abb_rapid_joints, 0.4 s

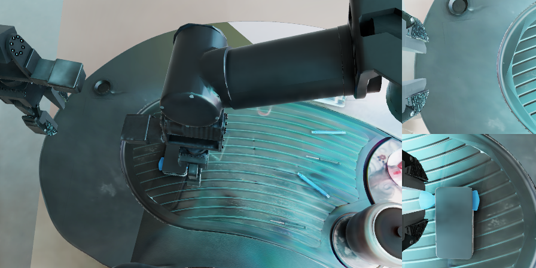R joints 70 -170 -66 -97 -111 66 -7, 358 -11 26, 0 1 -100, 98 -20 0, 29. L joints -127 48 -138 -103 31 27 -62, 478 287 95, 0 -1 -100, -97 23 -1, 39. Camera 156 -5 706, 38 -3 -92, -8 -100 0
T_ROB_R: MoveAbsJ [70.1,-169.5,-65.8,-97.4,-110.8,66.4,-7.3], vmax, fine, tool0;
T_ROB_R: g_MoveTo 28.6;
T_ROB_L: MoveAbsJ [-127.4,48.2,-137.7,-103.1,30.6,26.5,-61.7], vmax, fine, tool0;
T_ROB_L: g_MoveTo 38.9;

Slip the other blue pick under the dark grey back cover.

T_ROB_R: MoveAbsJ [72.1,-170.9,-68.3,-94.8,-110.4,68.7,-7.7], vmax, fine, tool0;
T_ROB_R: g_MoveTo 24.6;
T_ROB_L: g_MoveTo 39.6;
